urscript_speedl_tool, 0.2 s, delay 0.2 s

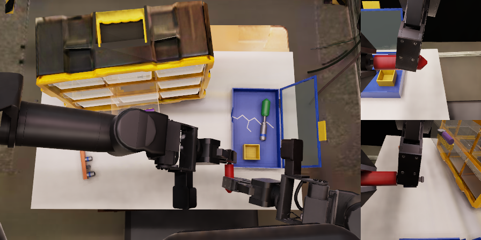R 125 794 -9, -70 69 20, 71 71 1, 20. L 117 791 52, 70 71 -8, -71 70 1, 23. Camera 975, 0 98 18, 100 0 0

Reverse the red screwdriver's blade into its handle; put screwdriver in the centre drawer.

speedl(in_tool([0.000, 0.000, 0.000, 0.00, 0.00, 0.00]), a=5) # right
rq_move(255) # right
speedl(in_tool([0.010, 0.001, 0.002, 0.00, 0.00, 0.00]), a=5) # left
rq_move(255) # left
